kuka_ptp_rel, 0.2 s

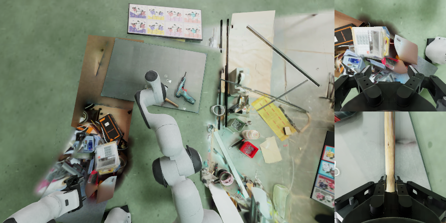R joints -1 61 -1 -62 0 123 93, 771 -266 36, 0 0 -100, -65 76 0, 16. L joints -1 -40 -1 -153 -1 112 46, 327 236 311, -2 0 -100, -100 4 2, 85. Camera 468 -257 1044, 14 -4 -99, -30 -95 0

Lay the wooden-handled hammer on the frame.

R: PTP_REL {A1 0.07, A2 0.37, A3 -0.04, A4 0.63, A5 -0.12, A6 -0.20, A7 0.29}
R: GRIP(44.7)
